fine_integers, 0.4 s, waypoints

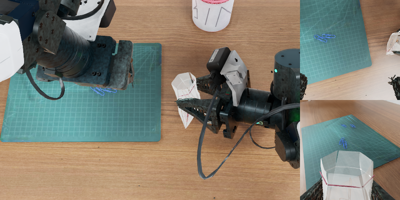R 361 -28 69, 36 89 -28, 91 -40 -11, 48. L 342 112 164, 33 -25 -91, -21 -96 19, 92. Camera -22 7 715, 50 5 -87, 4 -100 -3
36065,-2754,6855,-17659,-10535,-12281,4755,34211,11222,16360,28550,-2588,5219,9245

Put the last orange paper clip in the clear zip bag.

35798,-5741,7511,-20139,-9263,-11783,4276,31139,18902,17628,29210,-1471,8101,9297
